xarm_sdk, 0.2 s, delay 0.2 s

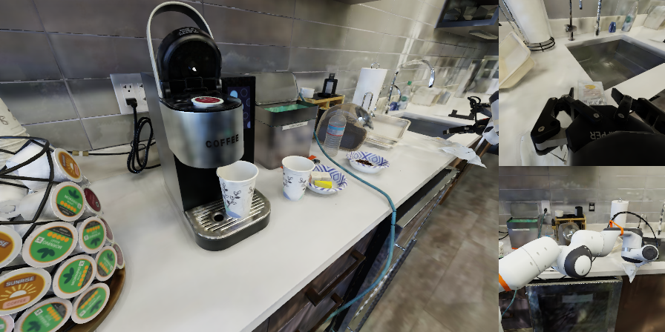R 572 -765 58, 78 -36 -51, -42 -91 0, 88. Camera 333 618 379, 72 -49 -50, -55 -84 3
arm.set_servo_cartesian([571.8, -764.6, 58.4, 179.8, -59.4, -24.7])
arm.set_gripper_position(850)

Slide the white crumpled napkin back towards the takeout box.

arm.set_servo_cartesian([571.7, -763.3, 59.1, 180.5, -59.1, -25.4])
arm.set_gripper_position(847)
